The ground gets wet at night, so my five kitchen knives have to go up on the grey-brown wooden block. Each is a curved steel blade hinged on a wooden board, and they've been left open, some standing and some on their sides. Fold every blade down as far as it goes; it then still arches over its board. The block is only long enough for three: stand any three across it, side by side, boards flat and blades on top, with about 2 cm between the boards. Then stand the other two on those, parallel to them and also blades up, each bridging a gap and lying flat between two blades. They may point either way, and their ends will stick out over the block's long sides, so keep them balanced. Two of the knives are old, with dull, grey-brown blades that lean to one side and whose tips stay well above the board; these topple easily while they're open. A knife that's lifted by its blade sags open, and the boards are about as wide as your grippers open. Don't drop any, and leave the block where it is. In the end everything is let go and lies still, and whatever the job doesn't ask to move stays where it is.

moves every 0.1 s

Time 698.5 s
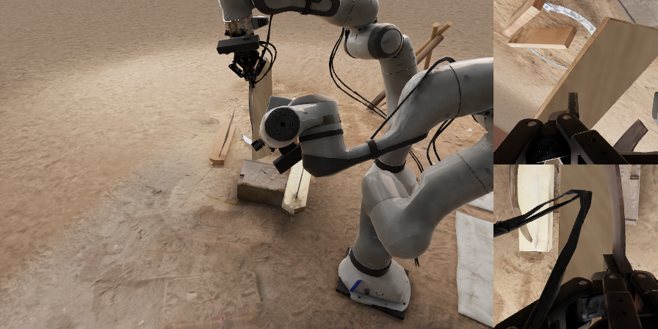C541 R504614485520598496404520520004e600582499 L518636445501564577419545464059e636578381

R481512484500505500496 L498500488495496501500
R485511488500505500496 L496502489495496500500
R486513485500508500496 L493502485492493501500
R480522477500509500496 L493500483491493502500
R483517483500506501496 L498500489494496501500
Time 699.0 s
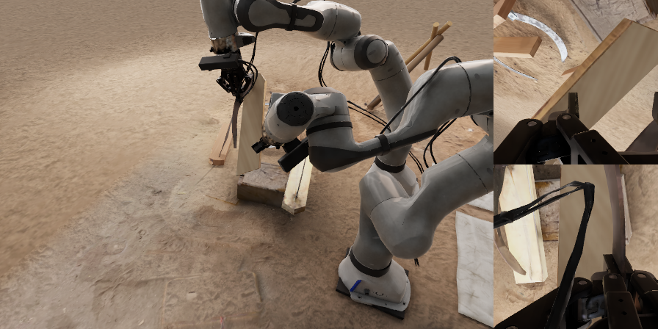C541 R492626477520598493409521535004e590591496 L515636437491574567422536449059e641582385

R492511491500504501496 L498501491496496500500
R498511493500505500496 L497501492496496500500
R497516491500504500496 L497500492495497501500
R497514492499503500496 L498500494496497500500
R499508493499503501496 L498500495497497500500
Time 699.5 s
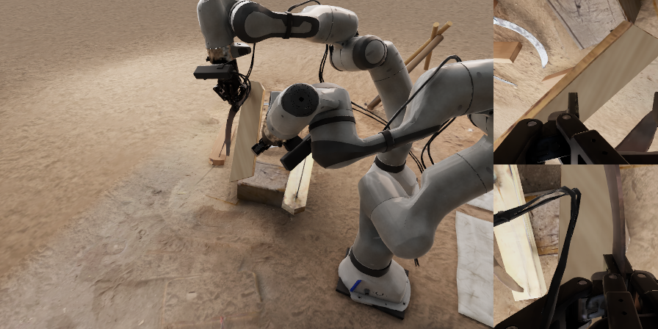C541 R490632475519598492412521543004e589591497 L514636433486578561426532441059e643584388

R500506493 L499501496
R500507493500502500496 L500501496498499500500
R500506493 L499501496498498500500
R498506493499501500496 L499500496
R498507493500502500496 L500500497498499500500
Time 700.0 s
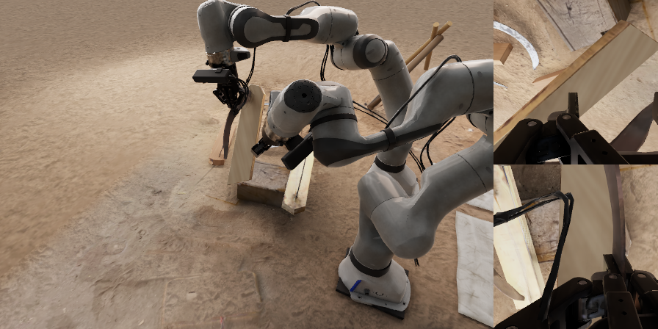C541 R489635475518598491414520547004e590591498 L513636431484580558427530439059e644585389

R500505493 L500501497
R501502494
R501499495
R501499496
R501499496
R501499497
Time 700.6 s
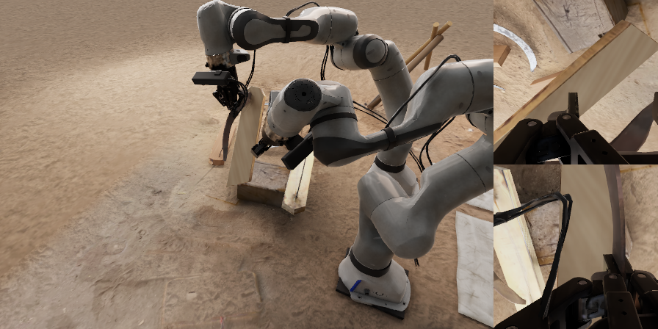C541 R489636473518598491414520547004e590591498 L513636431484581557427530438059e644585390

hold
hold
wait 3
R500515501498500501496 L497500493495496500500
R500530502496500502496 L494500485490492500500
R501532503496500502496 L495499487490492501500
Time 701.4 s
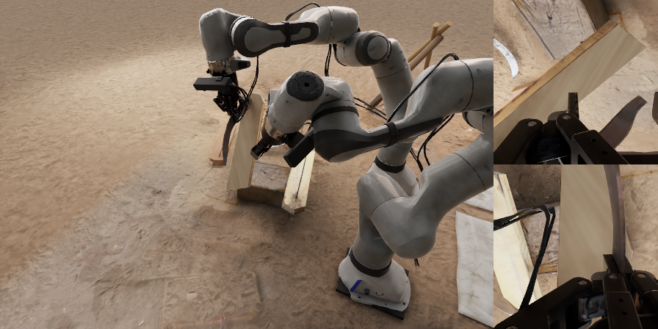C541 R488644474517598487414521547004e593588501 L511636427480585548432523431059e644586393

R502529503497500502496 L496500489491492500500
R502527500496500502496 L496501487490491499500
R501527501496500502496 L495499489491493499500
R501529504496499502496 L497499492491493499500
R501528503495499502496 L497501491490491498500
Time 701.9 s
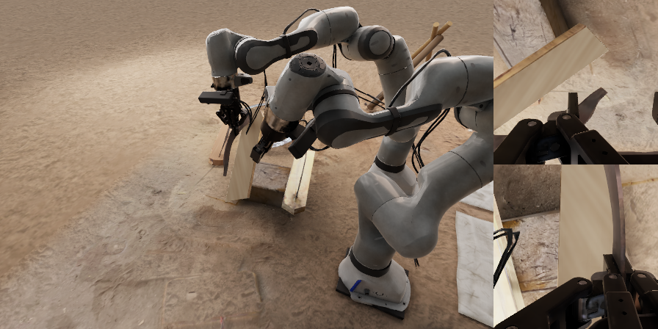C541 R489659475514597481413521545004e598586505 L509637421476593529443511419059e644588399

R503524501496500502496 L498500494491492499500
R503521508493500503496e509495506 L499499496491492498500
R504517512490499503496 L499499495488490497500
R506517518486500504496 L499499498492494498500
R506516519485500504496
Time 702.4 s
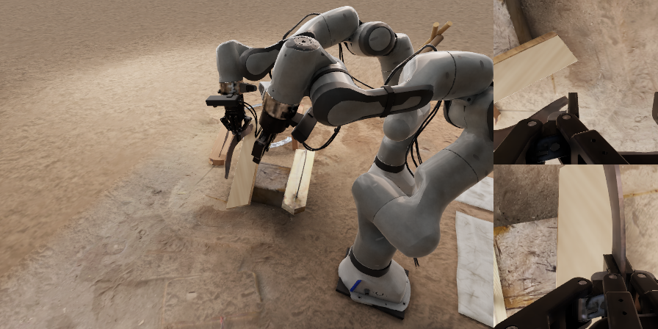C541 R490670482508593464412524541004e602584511 L509637419477597511454499411059e643590406

R507515516485499504496
R506513515485499504496
R505514513485499504496 L499499502
R505515514485499505496
R505516513485499505496
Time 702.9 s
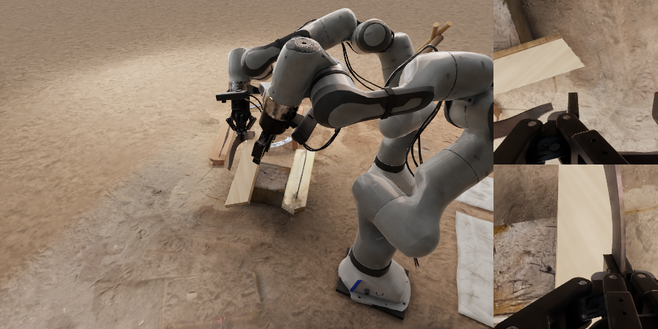C541 R493676491503582442410527534004e606586522 L509637419477597512454500411059e643590406

R504515511486499504496
R502510505491499502496
R501507502493499502496
R501506501493499502496
R501508503492500502496e498509510
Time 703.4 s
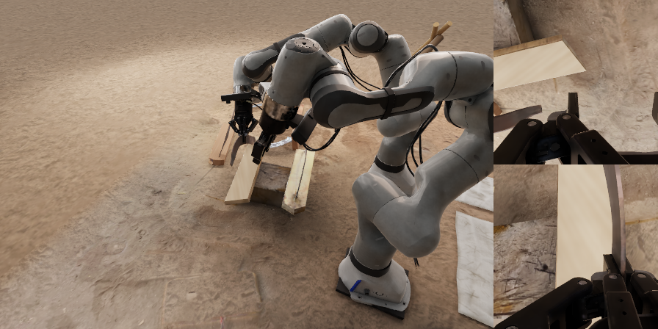C541 R495682496499569428408528528004e607591530 L509637419477597512454500411059e643590406

R501505502494499502496e498506506
R500503499
R500503499
R500506500
R501507500
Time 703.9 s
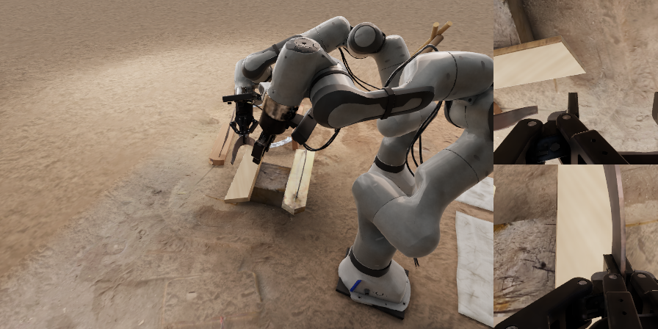C541 R495684497498567425408528527004e606593532 L509637419477597512454500411059e643590405

R500507498501499500496
R500505497
R500505496501498499496
R500505495
R500504496
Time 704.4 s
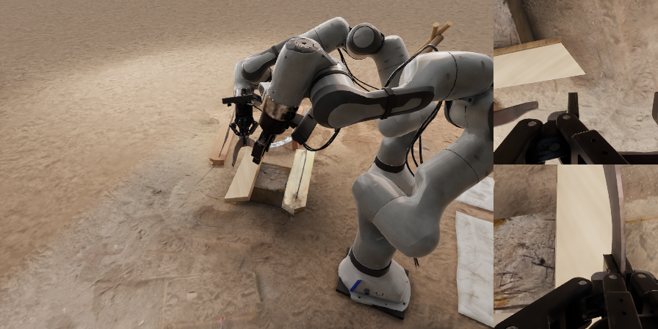C541 R495686497500568426407528526004e605594532 L509637419477597512454500411059e643590405

R500502496
R500502496
R500502496
R500502496
R500501497
R500501497
R500501498
R500501498
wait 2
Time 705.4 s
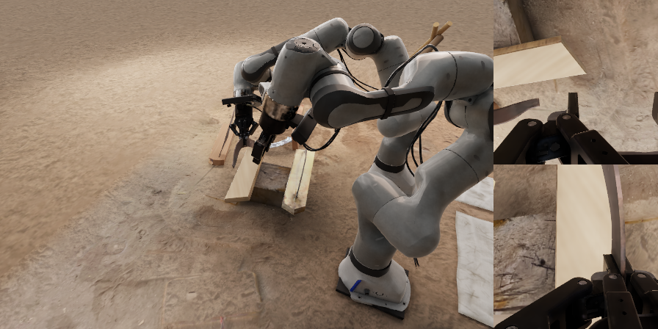C541 R495686496500567426407528525004e605594532 L509637419477597512454500411059e643590405

R500500499500500500514
R500498501500500500514
R500498501500500500513
R500499504
R501490511
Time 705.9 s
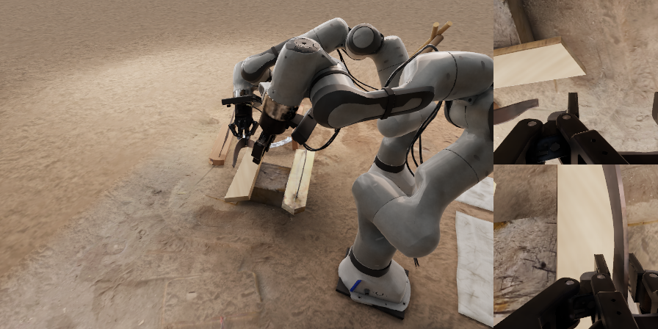C541 R495685496500567426407528525018e605594532 L509637419477597512454500411059e643590405

R501481519
R501467523
R501462520
R510479518508498498500
R519498518516496497500
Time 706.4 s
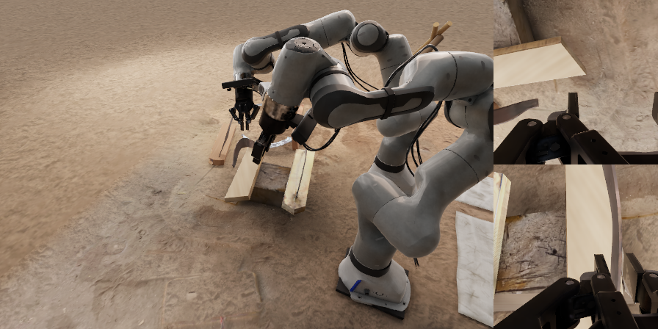C541 R496672505502570428407528525018e608591531 L509637419477597512454500411059e643590405

R525508520517497497500
R526506522513498499500
R529507528510498499500
R519505518506499499500
R517503517505499500513e508489487
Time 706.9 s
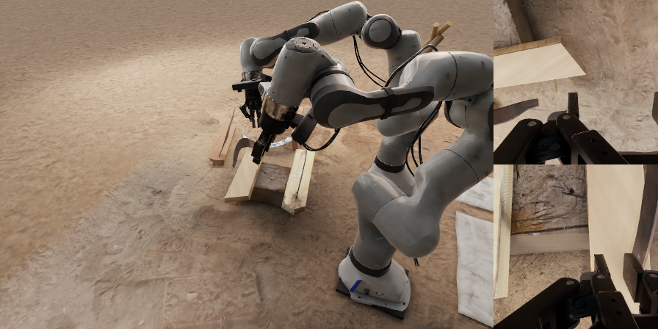C541 R509676515508584446407526526019e615582523 L509637419477597512454500411059e643590405

R521504523506499500513e510488485
R528505529508499500511
R517503517505499500500
R517505518505499500532
R521505525505499500532
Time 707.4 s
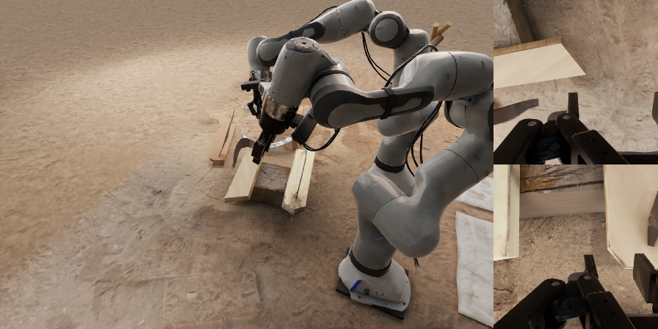C541 R519678525510589455407524527038e619577518 L509637419477597512454500411059e643590405

R528505531506499500530
R518502520504499500521
R516503518504499500512
R520505525505499499500
R527506532506499499500
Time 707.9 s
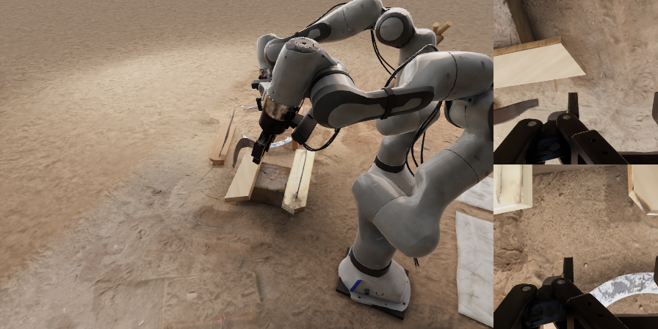C541 R529681535512592462407523527064e623574515 L509637419477597512454500411059e643590405

R517503520504499500500
R515503518504499501500
R520504524505499500500
R526506532506499500500
R517504521504499500500
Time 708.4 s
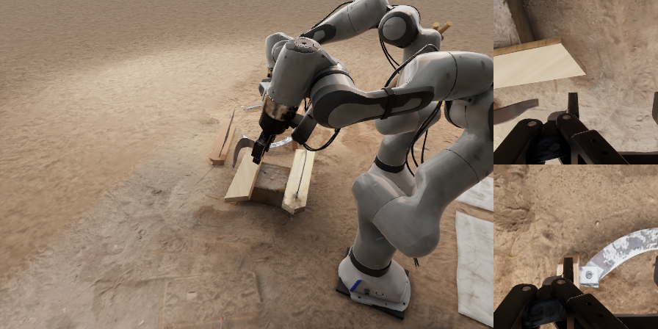C541 R540684548513594470406521527064e627572513 L509637419477597512454500411059e643590405

R516504519504499500500
R520505525505499500500
R525507532505499500500
R517504520503499500500
R515504519505499500500
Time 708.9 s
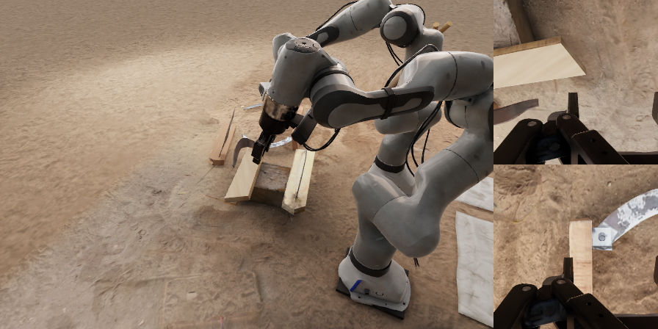C541 R548687558514596475406520526064e628572512 L509637419477597512454500411059e643590405

R519506525507499500500
R524509528507499500500
R516507520504499500500
R511506515505499499500
R510507514506499499500
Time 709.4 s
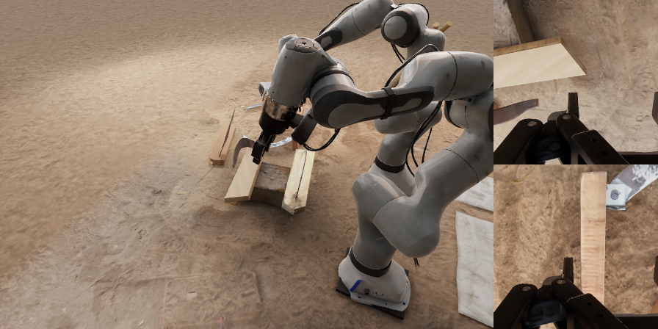C541 R556691568515598486405518526064e630571511 L509637419477597512454500411059e643590405

R511509513506499500500
R509507510504499500500
R507503509503500500500
R506502509503500500500
R506503508503499500500
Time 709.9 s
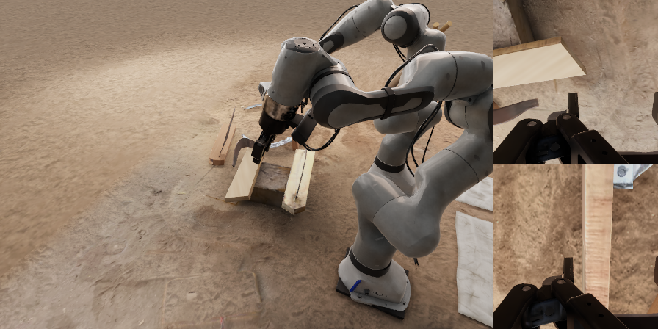C541 R559694572515598491405517526064e630571511 L509637419477597512454500411059e643590405

R507504507503499500500
R506503508503500500500
R506502508503500500500
R504500505
R503499503
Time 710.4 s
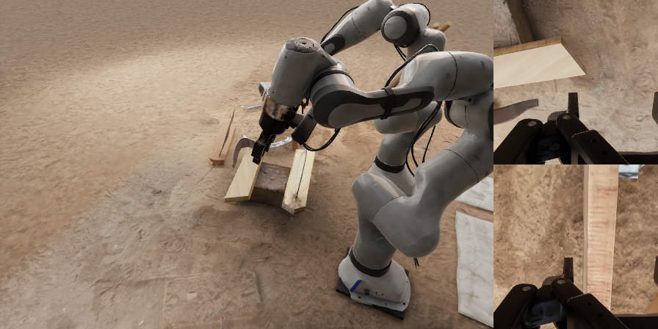C541 R560696574515599495405516525064e631571511 L509637419477597512454500411059e643590405

R503498503
R503498503
R502499502
hold
hold
R503512500
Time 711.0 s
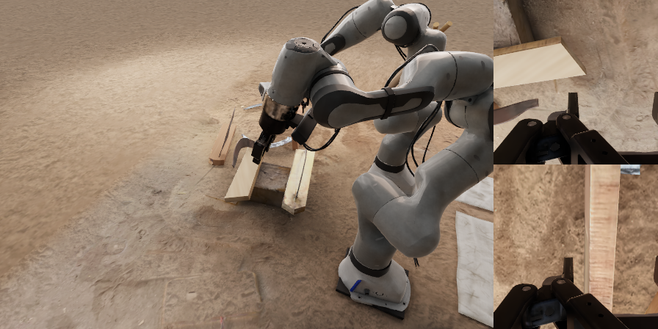C541 R561696575515599495405516525064e631571512 L509637419477597512454500411059e643590405

R504524499
R504532499
R503530500
R504527500
R503528499
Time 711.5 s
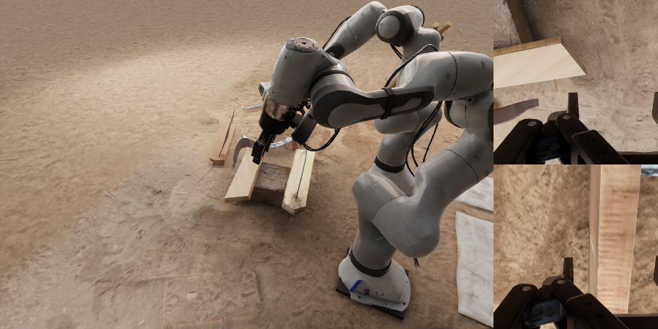C541 R564711574515599495405516525064e629574519 L509637419477597512454500411059e643590405

R502525500
R502520500
R501513500
R500509500
R500504500
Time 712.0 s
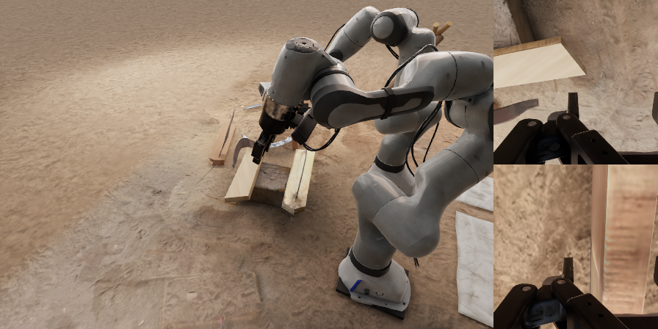C541 R565719574515599495405516525064e628577524 L509637419477597512454500411059e643590405

hold
R499500500500500499460
R499500500500500499460
R499500500500500500460
R500501501500500500460
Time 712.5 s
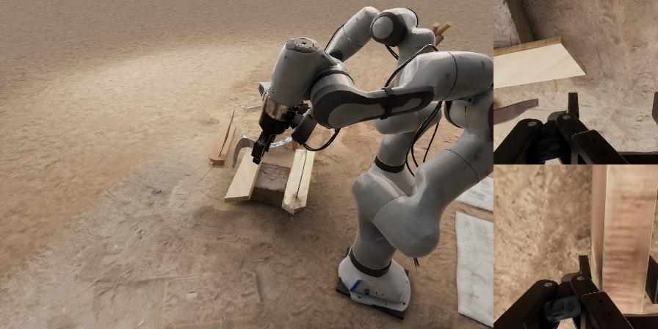C541 R565719574516599496405516525037e628577524 L509637419477597512454500411059e643590405

R500501500500500500460
R500501500500500500467
R500500500500500500471
R500500500500500500471
R500500500500500500471
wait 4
R500493500
R500486500
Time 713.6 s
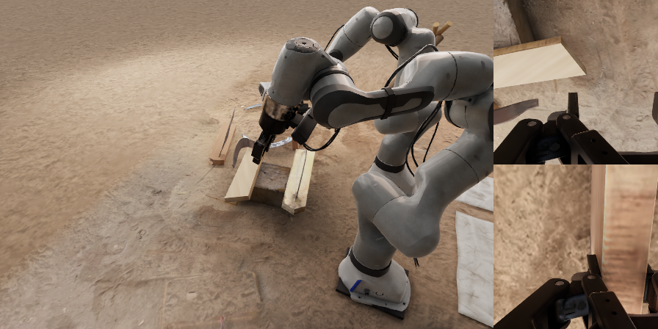C541 R565718574516599495405516525029e628576523 L509637419477597512454500411059e643590405

R500474500
R499465500
R499476499
R499491500
hold
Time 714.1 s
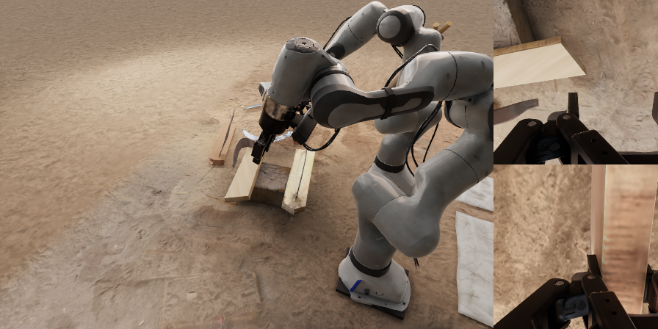C541 R565710573516599495405517525029e630573517 L509637419477597512454500411059e643590405

R499498502
R499495502
R499496501
R499497501
hold
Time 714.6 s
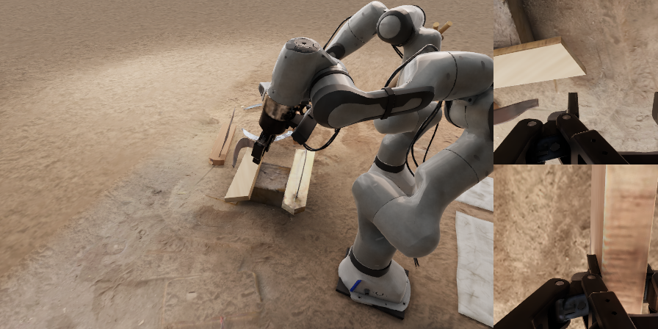C541 R565709574516599496405516525029e630573516 L509637419477597512454500411059e643590405

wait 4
R498486496500494502490 L504494505501501501500
R496472491501489505490 L508488511501503502500
R497467489501490506490 L510486513502504502500
R496472485501491507490 L510488512502503501500
R493477483500491509490 L508488511502503501500
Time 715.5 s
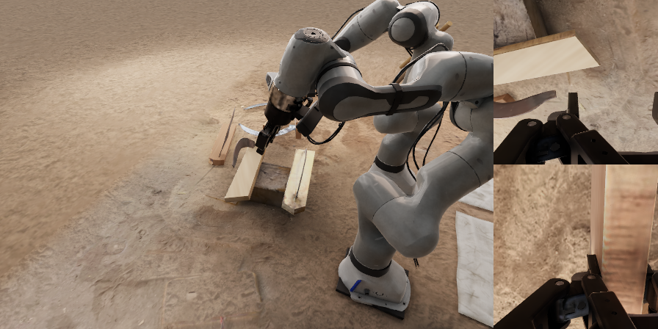C541 R562697569508600499401508510029e633568503 L512632424475596515450501413059e646591403

R492477484501492509490 L508487512501503502500
R492477480501492509490 L510487513501503502500
R489479478500492511490 L511487513502502501500
R490481480499493511490 L510488512502502501500
R492481479499494510490 L510487512
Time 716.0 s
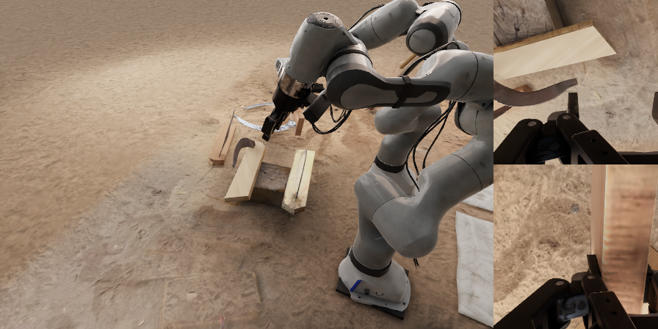C541 R556684558489599499401488493029e639566481 L517624431473594519446502416059e649593401

R489481477499493511490 L511487514501502501500
R490483478499494511490 L510487513e504501494
R490483478499494511490 L510488513501502501500e504501493
R489484477498493512490 L511487513
R489485479498495511490 L510488512501502500500
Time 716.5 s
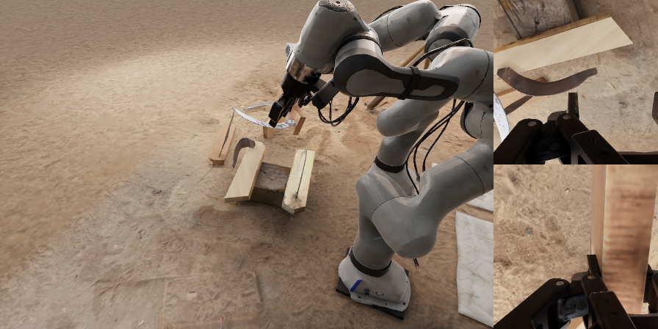C541 R550675545469595494407469481029e647567470 L522617438472594522443502418059e651594398

R491485478497495511490 L510487512501502500481
R489484476497494512490 L511486513501502501481
R490486480497495510490 L511488512501501501484
R490487480497495510490 L512488512501501501469
R488487477495494513490 L512486514501502501476
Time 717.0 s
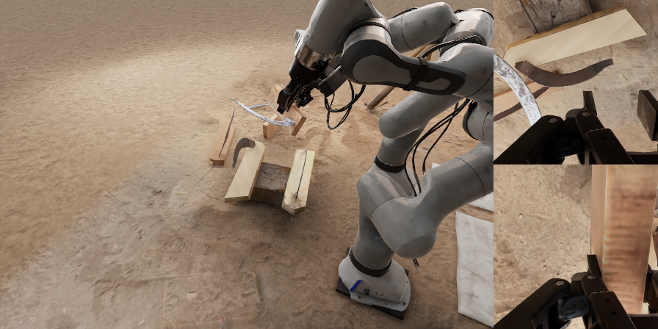C541 R544667532453587484418450473029e655569465 L527610444472593524440503420033e652595397

R491488482496496511490 L510487512501502500478
R492489481496495511490 L511487512501502500479
R489487477495494513490e517501506 L512485514502502501488
R491490484496496510490 L510488511501501501491
R494492486496497509490 L511488510501501500492e500498495
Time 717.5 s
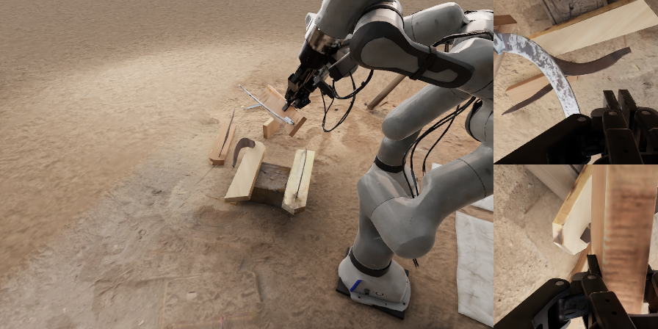C541 R539661522439574473432433469029e662569467 L532602451471592527438503422006e652595395

R490490481494495513490 L512485513501503500493e499497495
R487486476491493517490 L517478518501503501495
R490489480491493515490 L517479517501502501500
R491491482491493515490 L515481516501503501500
R490492484490494515490 L516480516502504501500
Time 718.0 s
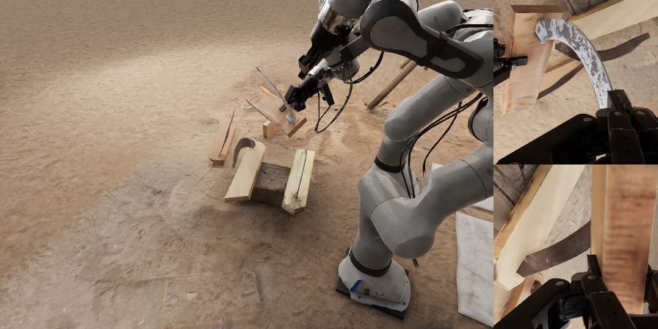C541 R533655510427550454458413473029e663568472 L540592459470590531433504425000e652593393

R492494486490494514490 L516479516502503501500
R494494489490494514490 L516480515502503500500
R496497496493497508490 L510489509e498496495
R497498498494497507490 L508491507502503500500
R497497496494496507490 L509491508502504501500
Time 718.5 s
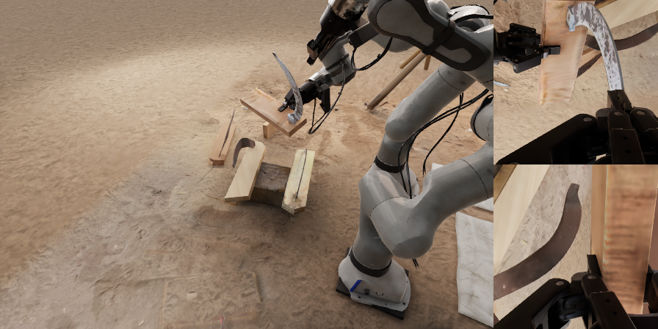C541 R531652504424528442478404482029e658566479 L546584464471589536430506429000e650591391

R498498497492496508490 L511488509502504502500
R499502501495499504490 L505494505
R499499500495499504490 L504496504501502500500
R499498499496498504490 L505495505
R499500500495498504490 L506494505501502501500
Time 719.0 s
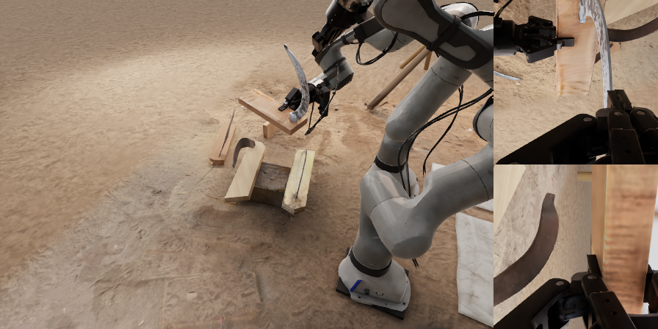C541 R531651503424516437488401489029e653566485 L549580466471588539427506432000e650591390

R498501501496499503490 L505495504501502501500
R499499500496498503490 L504496504502502500500
R500500499496498503490 L504495504502502500500
R500501500496498502490 L504496505501502501500
R500501501497499501490 L503498503
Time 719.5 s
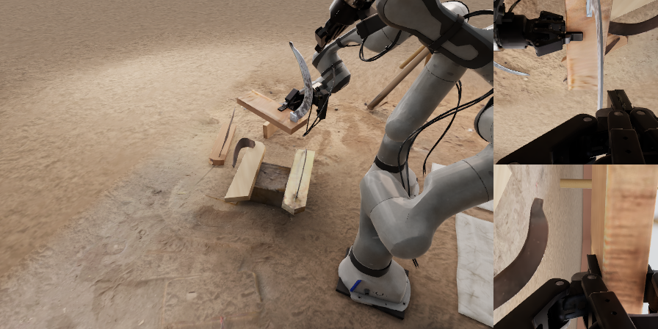C541 R530651503426508433495400494029e648565490 L551577468471586541425507434000e650591389

L501500502
hold
hold
hold
hold
hold
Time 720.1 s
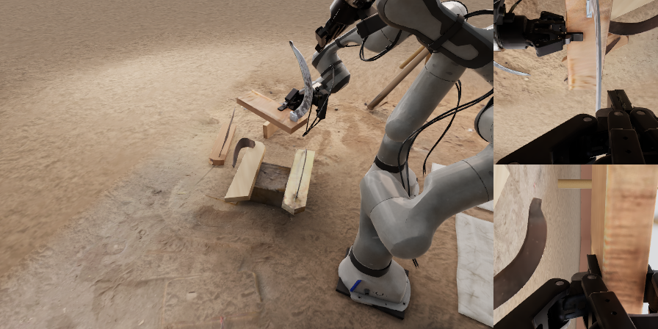C541 R530651503426507433495400495029e647565490 L551577468471586541425507434000e651591389

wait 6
L497513507
L494526514
L492529516
L489520518
L486515521
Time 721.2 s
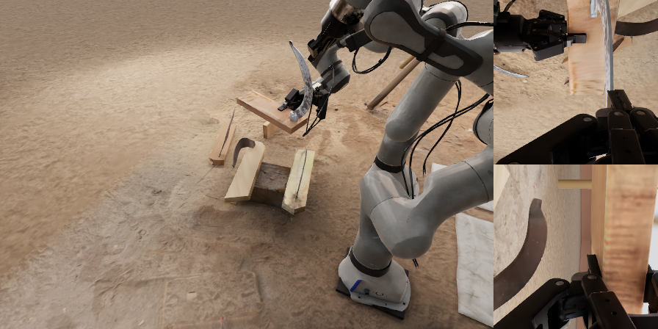C541 R530652503426507433495400495029e647565490 L548587475471586541425506434000e652593391

L479510526
L476503527
R500498498 L479499525
R500498498 L478503526
L478506527
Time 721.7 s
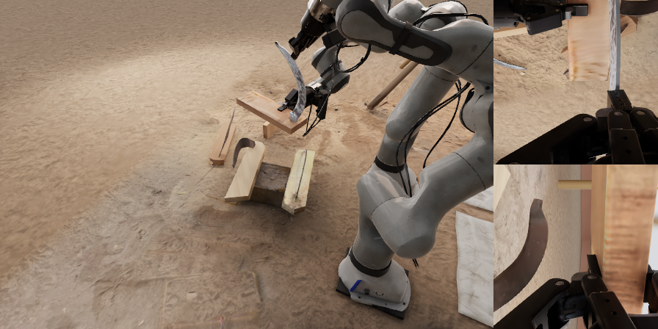C541 R530652503426507433495400495029e647565491 L536590489471586542425506434000e643587399

L477507529e477485509
L487505518e484489503
L490511515
L489519516
L483527523
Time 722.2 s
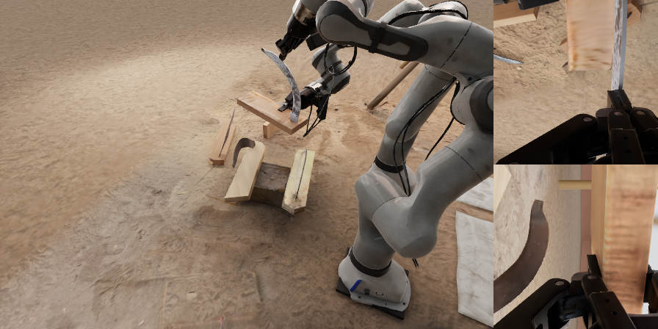C541 R530652503426507433495400495029e647565490 L527596499470586542425506434000e636583403

R499498501 L488519515
R499498501 L493518511
L494524513
L489534518
L492522512
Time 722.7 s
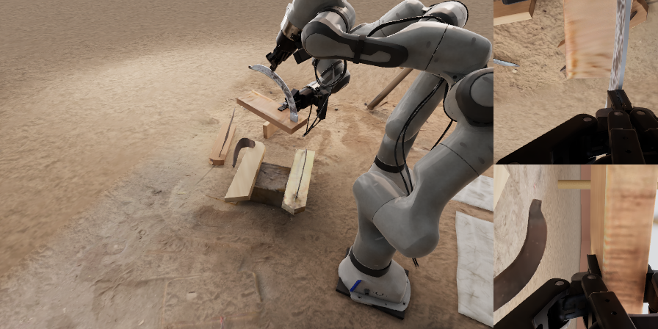C541 R530651503426507433495400495029e647565490 L521609506471586541425506434000e632583407

L496517509
L497520509
L495526511
L495524510
L499510506e495496497
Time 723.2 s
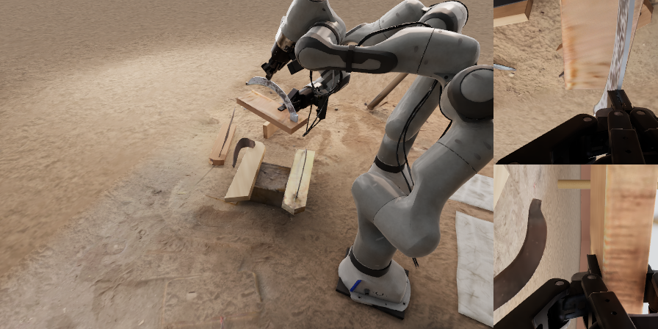C541 R530651503426507433495400495029e647565490 L519618510471586541425506434000e631583410

L501503503e496495495
R503500497498499497490 L502499499499499497514
R505500496496499493490 L502497497498498494512
R510502494494498488490 L502500494498498492518
R513504493493498484490 L501503493498498491509
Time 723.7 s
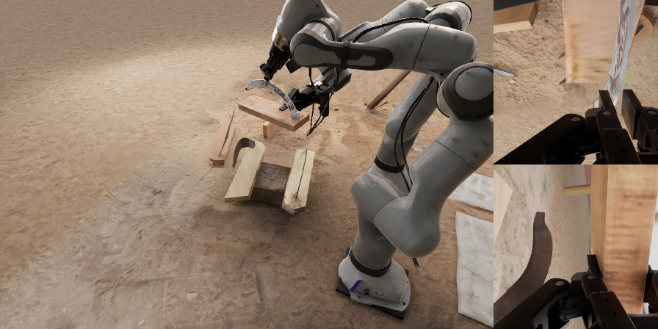C541 R532651502428509432485401502029e649565489 L518618509476589540427510432013e627581409

R514505493493497483490 L505508490499497491513
R513502494493498484490 L509508490499496492505
R513501494492498484490 L511510489498496491508
R514501494492498484490 L511512490497496490500
R514500494492497484490 L510513491495497487500
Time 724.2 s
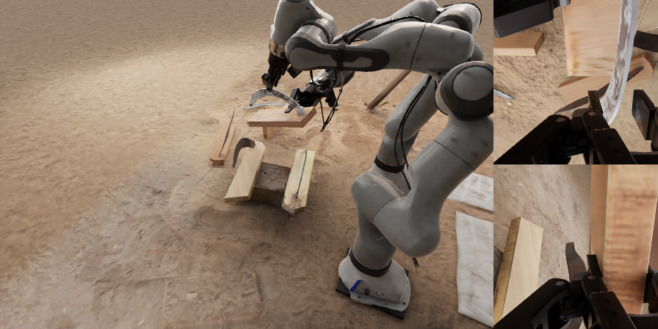C541 R539651497436519425454413517029e654566484 L522625503490594534436520426030e624579408

R512499495493497484490 L510515492494498485500
R507499498496498490490 L505507497496499491500
R506499499497499492490 L505505498496499492500
R507499498495499490490 L511507497494498491500
R508498498496498490490 L509508496494499490500
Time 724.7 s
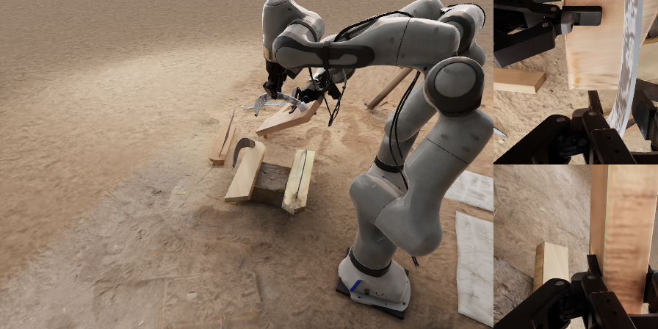C541 R543650495443523421437426523029e656566483 L526631500508596525443525422030e616576408

R504499500498499494490 L503502498497499494500
R503501500499500496490 L505501499498499496500
R503502500498500497490 L507502498498500497500
R504501500498500496490 L507503497498500497500
R503501500499500496490 L506502497498499496500
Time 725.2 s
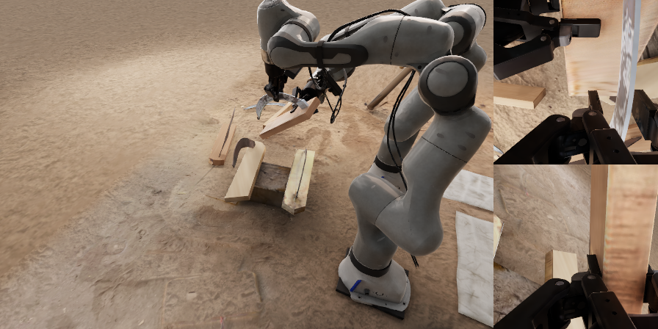C541 R544649495445524420432431526029e656566483 L528632499514596522446526420030e613575408

R503500500499499496490 L507502497498499496500e493496495
R502500500499499497490 L505501498499500497500
R501502501 L503500500
R501503502 L501499500
R501503502 L501499500499500500470
